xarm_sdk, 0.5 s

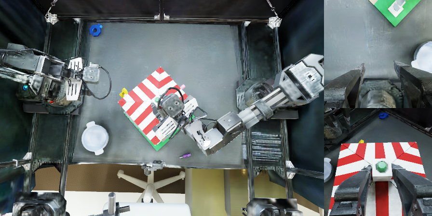R -86 -3 326, 63 60 -49, 68 -73 -1, 28. L -10 257 216, 0 -34 -94, -100 0 0, 47. Camera -218 -22 935, 18 1 -98, 3 -100 0
right.set_servo_cartesian([-86.3, -3.1, 326.1, -179.1, -60.4, 42.3])
right.set_gripper_position(392)
left.set_servo_cartesian([-10.1, 257.0, 215.8, -179.9, -19.7, -89.9])
left.set_gripper_position(658)

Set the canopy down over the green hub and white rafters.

right.set_servo_cartesian([-86.5, -2.2, 323.8, -179.7, -60.2, 43.0])
right.set_gripper_position(667)
left.set_servo_cartesian([-10.2, 257.3, 215.7, -179.9, -19.7, -89.7])
left.set_gripper_position(673)
